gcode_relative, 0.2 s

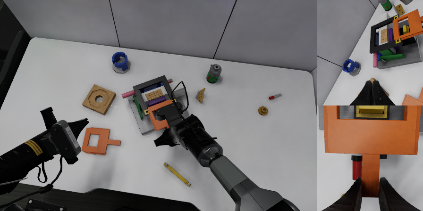R 317 -60 110, 20 13 -97, 53 -85 0, 18. L 264 180 276, 74 -39 -55, -67 -47 -57, 0. Camera 101 -46 870, 38 6 -92, 16 -99 0

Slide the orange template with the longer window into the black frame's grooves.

T1 G91 G1 X3.2 Y2.5 Z0.0 A0.0 B0.0 C0.0 S0.0
